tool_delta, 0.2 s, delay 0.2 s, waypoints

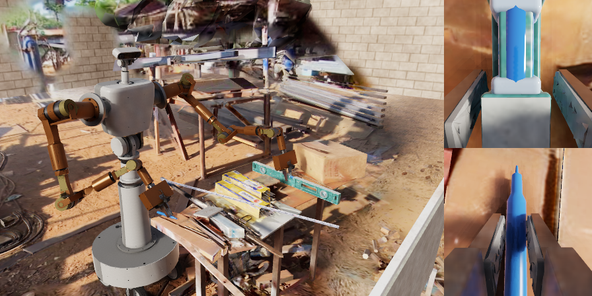R -252 839 1386, 54 78 -31, -50 0 -86, 11. L 390 832 1775, 22 94 -25, -74 0 -67, 37. Base. Camera 850, 0 34 94, 100 0 0

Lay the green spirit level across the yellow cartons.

R499499500500500500489 L500499500500501500463 B500500500
